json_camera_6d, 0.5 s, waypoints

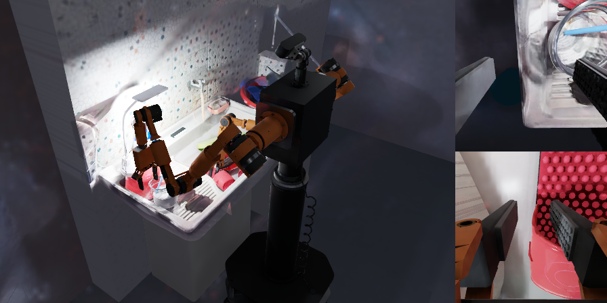R -80 132 2213, -20 88 42, 78 -12 62, 32. L -333 138 1692, 2 83 55, 61 -45 66, 73. Camera 1404, 0 -83 -56
{"right": {"position": [-0.080, 0.132, 2.213], "rotation": [-0.591, -0.457, 0.665, 0.780, -0.115, 0.615], "gripper": 0.032}, "left": {"position": [-0.333, 0.138, 1.692], "rotation": [-0.795, -0.325, 0.513, 0.606, -0.450, 0.656], "gripper": 0.073}}

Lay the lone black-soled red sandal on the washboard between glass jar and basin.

{"right": {"position": [-0.080, 0.137, 2.214], "rotation": [-0.589, -0.457, 0.666, 0.783, -0.119, 0.611], "gripper": 0.033}, "left": {"position": [-0.330, 0.140, 1.693], "rotation": [-0.795, -0.326, 0.511, 0.606, -0.451, 0.655], "gripper": 0.073}}
